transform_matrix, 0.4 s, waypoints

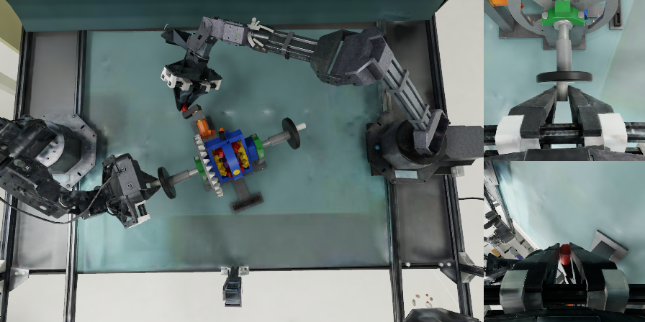R 108 127 80, -63 43 -65, 25 -67 -69, 13. L -102 183 121, 23 -54 -81, -93 -37 -1, 12. Camera -161 -10 797, 16 -2 -99, -2 -100 2
right matrix: 0.738 0.253 -0.625 0.108 0.598 -0.674 0.434 0.127 -0.312 -0.694 -0.649 0.080; gripper: 0.013
left matrix: 0.296 -0.928 0.228 -0.102 -0.757 -0.373 -0.536 0.183 0.582 -0.015 -0.813 0.121; gripper: 0.012

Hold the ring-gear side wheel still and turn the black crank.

right matrix: 0.739 0.248 -0.627 0.111 0.592 -0.682 0.429 0.115 -0.321 -0.688 -0.651 0.066; gripper: 0.009
left matrix: 0.296 -0.929 0.223 -0.102 -0.757 -0.370 -0.539 0.183 0.583 -0.010 -0.812 0.121; gripper: 0.008
